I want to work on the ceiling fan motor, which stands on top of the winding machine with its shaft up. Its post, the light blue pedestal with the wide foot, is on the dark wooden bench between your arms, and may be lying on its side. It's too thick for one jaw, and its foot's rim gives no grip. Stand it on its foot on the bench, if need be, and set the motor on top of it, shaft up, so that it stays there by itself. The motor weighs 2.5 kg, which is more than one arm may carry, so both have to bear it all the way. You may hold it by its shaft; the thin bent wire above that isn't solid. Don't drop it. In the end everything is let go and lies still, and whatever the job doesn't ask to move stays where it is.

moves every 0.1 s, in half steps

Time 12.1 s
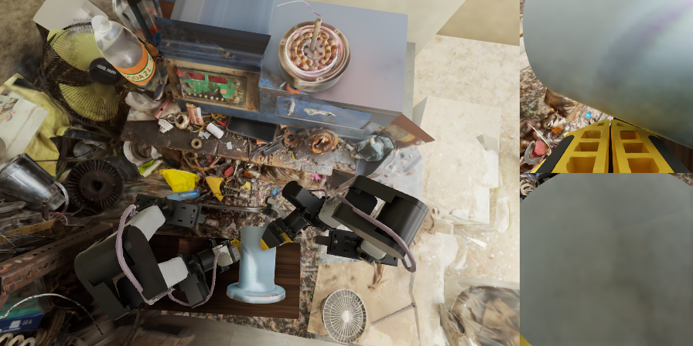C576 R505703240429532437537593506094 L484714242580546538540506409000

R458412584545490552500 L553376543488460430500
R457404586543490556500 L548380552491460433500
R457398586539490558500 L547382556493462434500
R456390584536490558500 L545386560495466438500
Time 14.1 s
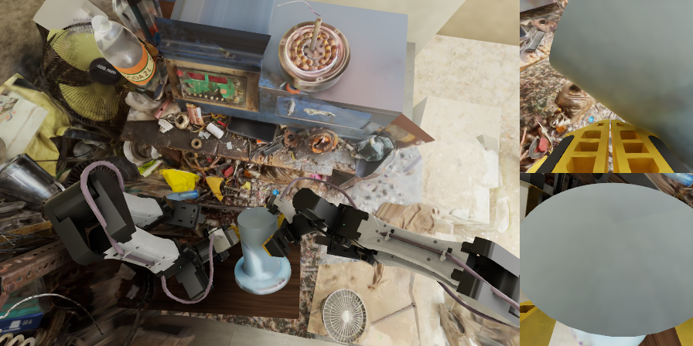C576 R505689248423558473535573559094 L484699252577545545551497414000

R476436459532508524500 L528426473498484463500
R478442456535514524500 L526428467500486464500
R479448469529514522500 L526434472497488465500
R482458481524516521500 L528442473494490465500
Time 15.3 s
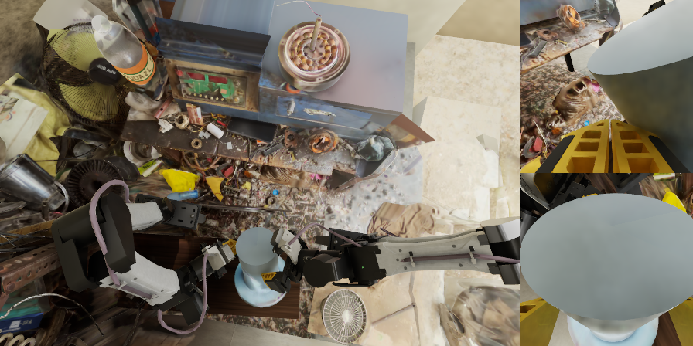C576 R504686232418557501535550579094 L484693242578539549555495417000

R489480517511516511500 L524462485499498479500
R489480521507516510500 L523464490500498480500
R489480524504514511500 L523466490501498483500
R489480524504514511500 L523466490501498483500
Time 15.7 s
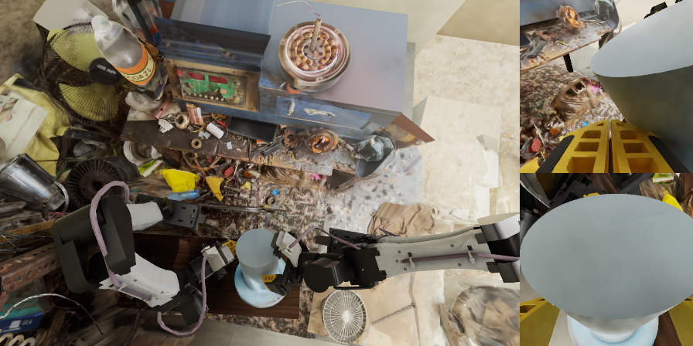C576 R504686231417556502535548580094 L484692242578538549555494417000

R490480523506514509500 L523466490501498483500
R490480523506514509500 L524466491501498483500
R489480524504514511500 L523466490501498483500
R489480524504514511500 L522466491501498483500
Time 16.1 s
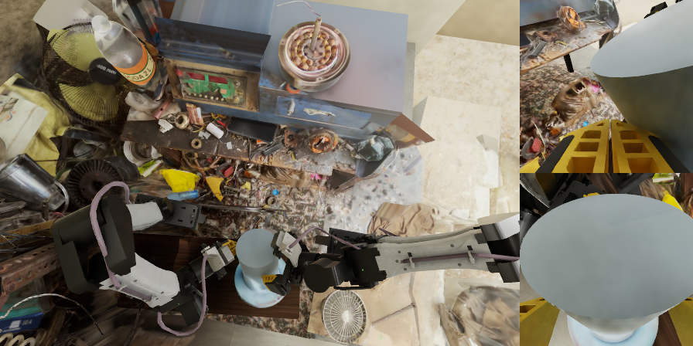C576 R504686231417556502535548580094 L484692242578538549555494417000

R491482511514516508500 L519470492499498484500
R494486501522518504500 L516472492500498487500
R499492494533522500500 L505480496500500493500
R502496494540528498500 L493490502502500501500
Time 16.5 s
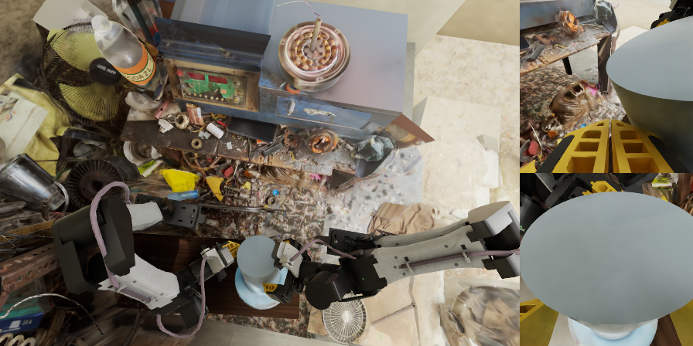C576 R505687226418557507534539586094 L484690241579536549555493417000

R502496497543534500500 L490486503
R505500506548540504500 L490482500496498505500
R500494523550548511500 L495476494492498504500
R497490530551550516500 L496474489490500503500
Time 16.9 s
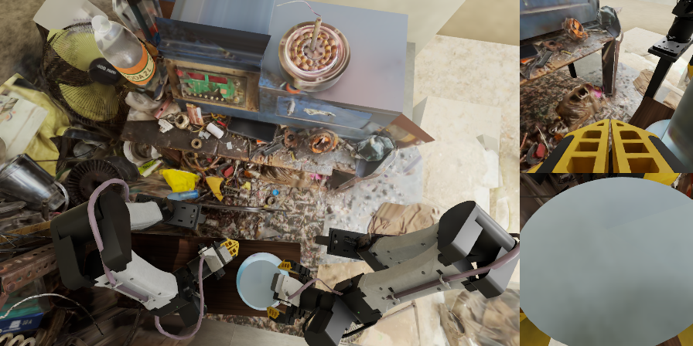C576 R508691213423563514531517593094 L484687243579535551556496417000

R494486538549550522500 L497476490492500504500
R489480544548548526500 L496478492492500504500
R485474546543544530500 L496484492494500505500
R480466540536540535500 L496486492494500505500
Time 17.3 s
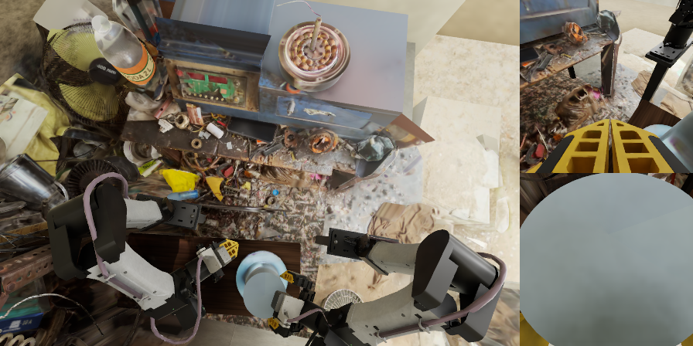C576 R508695208426561530537500593094 L484684243579535551555495417000

R483474529528532529500 L496492492495500504500
R484480521522524524500 L496494492495500504500
R485480519519520522500 L496496492494500505500
R487482513514514518500 L498496493494500505500
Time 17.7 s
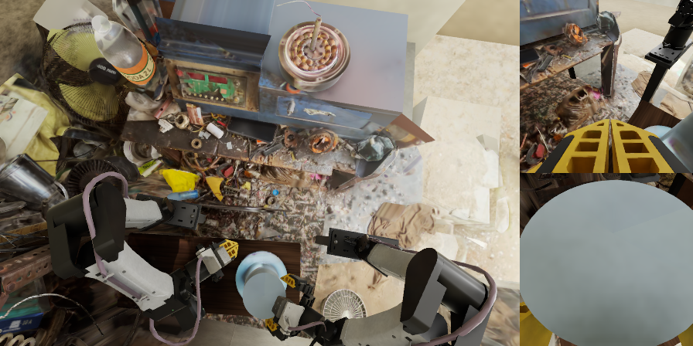C576 R508695207426556539544495590094 L484683243579535550555495417000

R488482506508510516500 L498494493495500504500
R489482501506508515500 L496496495496500505500
R488482499505506514500 L496496495496500505500
R488484493503504512500 L496496495496500505500
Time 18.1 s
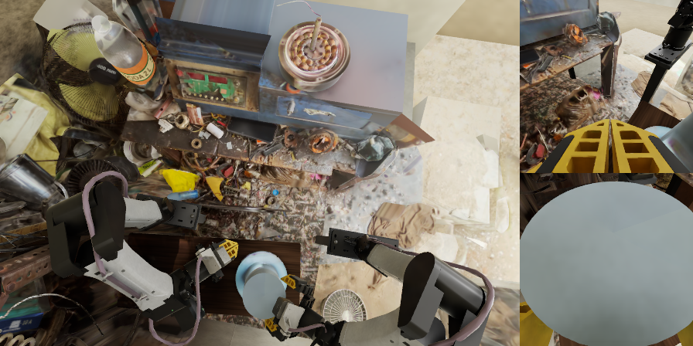C576 R508695207426554540545495589094 L484682243579535551556495417000

R490484487501504511500 L498496493494500505500
R489484484500504510500 L498498493494500505500
R489484484499502512500 L498498493494500505500
R488482486499502512500 L496500495
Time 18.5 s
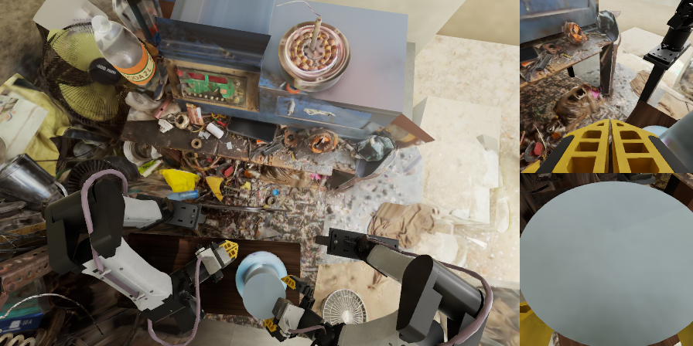C576 R508695207427554542546494589094 L484682242579537550556493417000

R490482487499500512500 L497502498
R488482486499500512500
R490482487499500512500
R490484487499500512500
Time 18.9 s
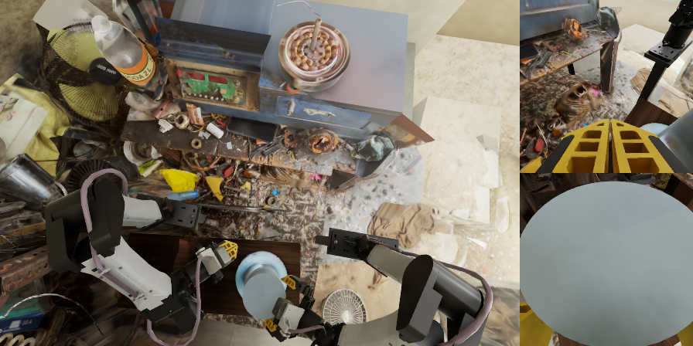C576 R508695207427554542546494589094 L483682242578538550556493417000

R490484487499500512500
R490482487499500512500
R507462480499500512500 L500482500
R528442473499500512500 L500464500
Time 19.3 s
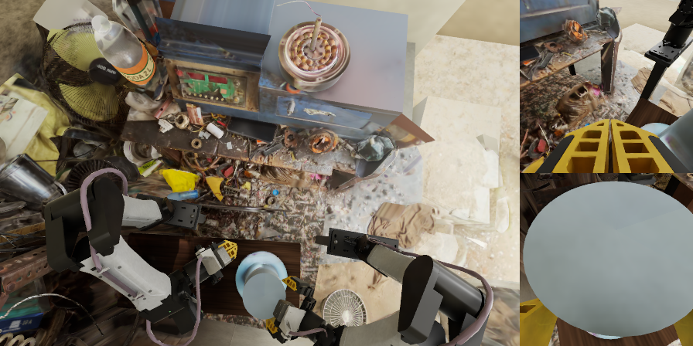C576 R509694206427555541545493589094 L483681242578538550556495417000

R532422492497506508500 L500456507499498502500
R525412519491516506500 L501460516498496506500
R515420529489518504500 L500470523500494507500
R506436542488520496500 L498484532500490513500
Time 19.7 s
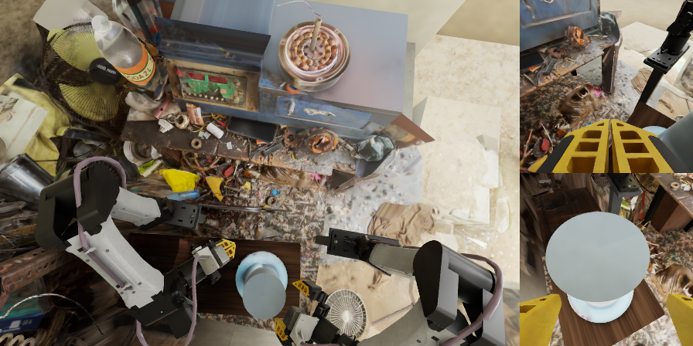C576 R515681207431557544547489588094 L483673244576541550557495418000

R498450562490520487500 L497496540499488517500
R494458571492520481500 L496502542498488519500
R493460575494516475500 L492504544499488522514
R494462576495514471500 L488510549502488524507
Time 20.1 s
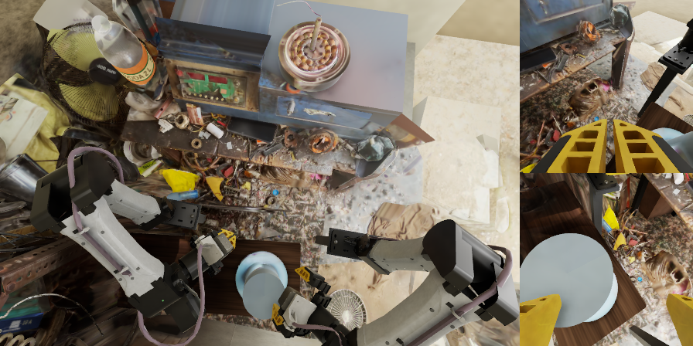C576 R514674218443567548556489582094 L482672250569548554562498422007

R495466572495510471500 L487512543500488523500
R498466569490506470500 L484514543498490526504
R501464571489506469500 L482516547497488528508
R503466565488504473500 L482516544497490528500
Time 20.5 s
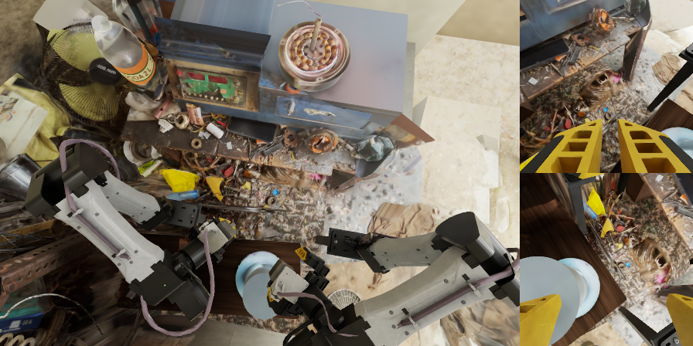C576 R514668230459578547561485578094 L480672256560557556567502426012

R503464562482502474500 L479518544497492530510
R506462565478500473500 L476518545493492532510
R505464556480498477500 L478518539494492531505
R503460552475494483500 L477518533490494533512
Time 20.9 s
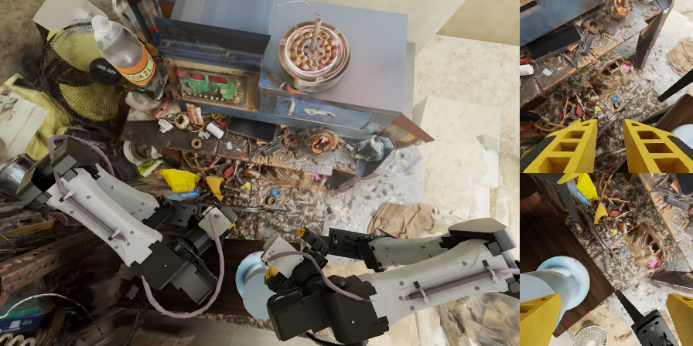C576 R514663240470587540563486576094 L478672262551565556570507429022

R501458554471494485500 L477516530486496535512
R501456554471494488500 L478510526484496531506
R496456555471490495500 L484504518479500527513
R490460556471488498500 L489504511478502526513
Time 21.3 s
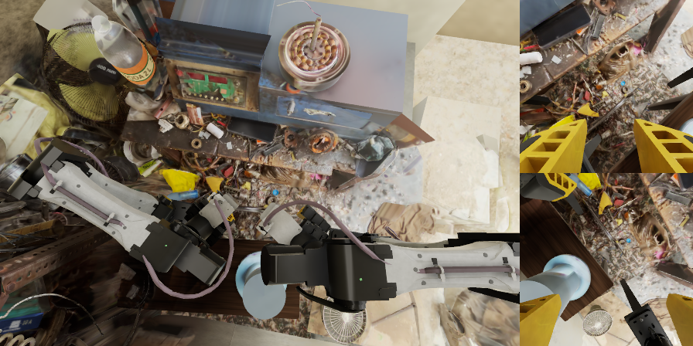C576 R513653252474593525565498576094 L475673268537577551572511431043

R489462560472488501500 L490502510475502526506
R490478536478486499500 L492504504481504521500
R492480537482486504500 L497502500481506518513
R491474548483488509500 L502498501479506514513
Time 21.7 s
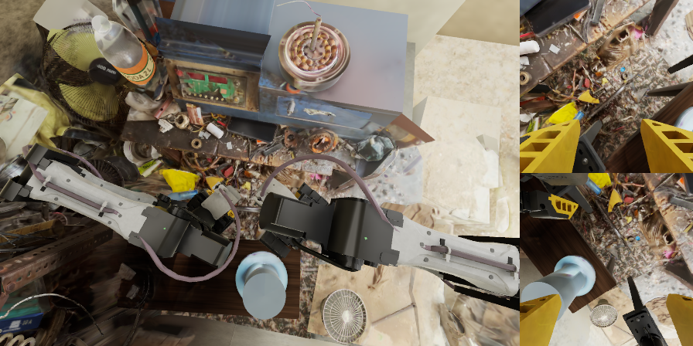C576 R511648260470595513563509577094 L474672269530585543571510430055

R490466566482490514500 L506492502476506515506
R492476544487490510500 L504494498481506511500
R493480542489488511500 L508494496481510508511
R495476552491490516500 L514494498480508507511
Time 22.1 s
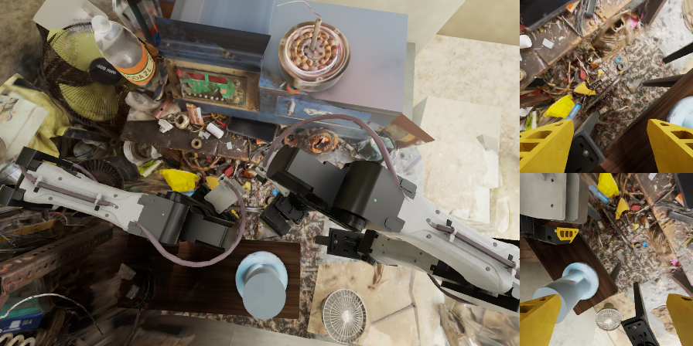C576 R510642270462592507561519577094 L475671270527590533569506428066

R496468570491492518500 L519488502478508506506
R496478548495490514500 L515490497482508504500
R499480547496490515500 L520492497483510502511
R503476555497492518500 L527488501482510501511
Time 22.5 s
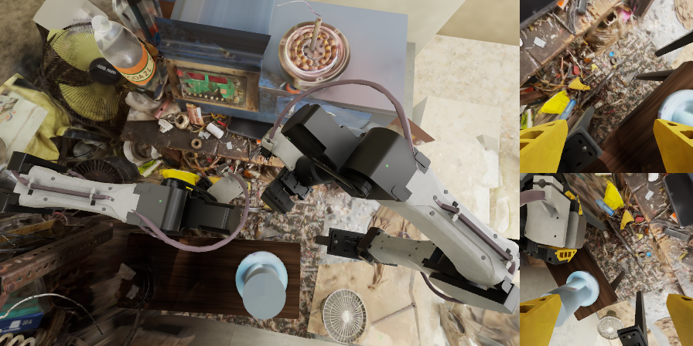C576 R510637280454588505557526578094 L477668271527593525567500426077

R507468573499494522500 L535482504478510499505
R502480550499492514500 L531490499484510498500
R506480548501490516500 L533488500484512495511
R512476557504492518500 L539484505482512494511
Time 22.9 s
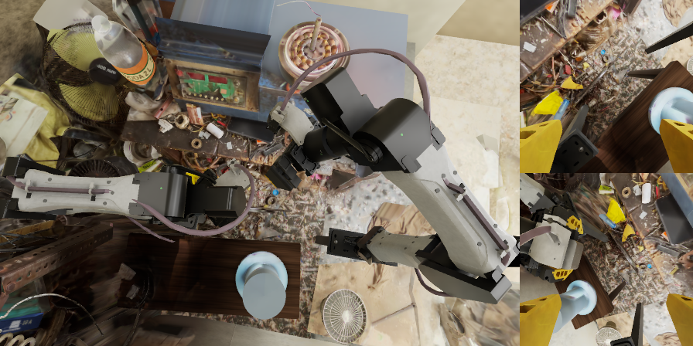C576 R511632291445583506554530579094 L481665273530594516564493424087

R520472573504496521500 L549474512482512491505
R512482550503494515500 L539484505485512493500
R515482549505492516500 L540482508487514490505
R521478559508494519500 L543478516487514487505
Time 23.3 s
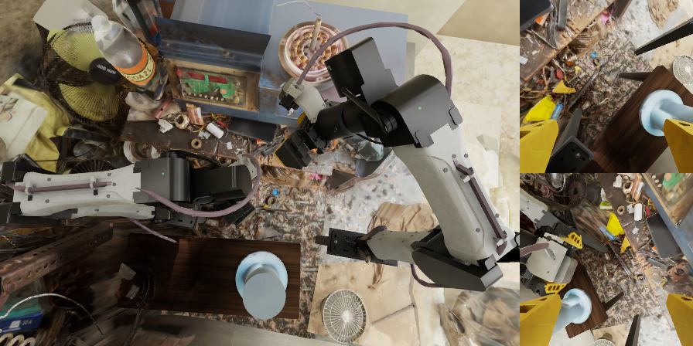C576 R515628301438578509551531580094 L486661275535593509561485422093

R528472575511496521500 L553468523487514485500
R517482553508496516500 L542478514489514489500
R519482550509494514500 L544476518490516487500
R529478555511496516500 L548470529491516483500
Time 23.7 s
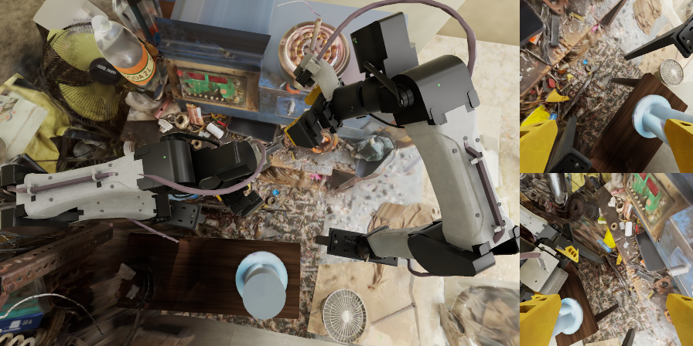C576 R519624310431571514548530582094 L492656280541591504555478420094

R539474570514498518500 L558462539491516478500
R529484550509496514500 L543474526492514484500
R528484546510496513500 L542472527493516482500
R534480548513496515500 L547466541496516479500
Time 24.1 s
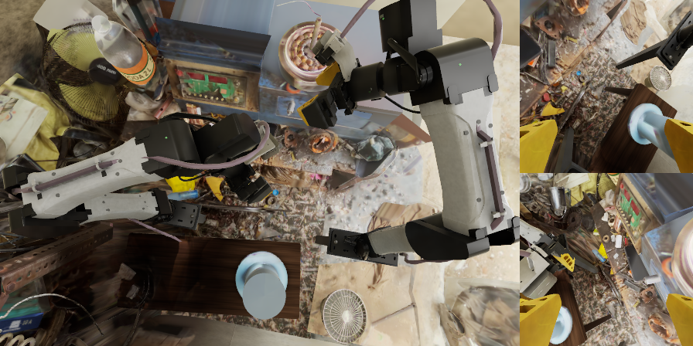C576 R524621318427566519547528584094 L497651285548587500550472418094

R545478560516498515500 L554456554497516475500
R533486546510498513500 L542470537497516480500
R531490539511496511500 L539470538499516482500
R534486538511498511500 L539464548501516478500
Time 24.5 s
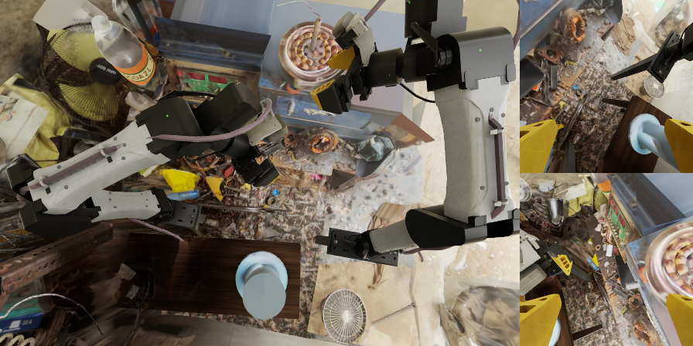C576 R531617327424559525546523586094 L503644294558581498542468415094

R545482547516500512500 L544456564502516474500
R532490537510498510500 L534470544500514480500
R531494532508498509500 L532470544502516481500
R533492533508498509500 L530464553506514479500
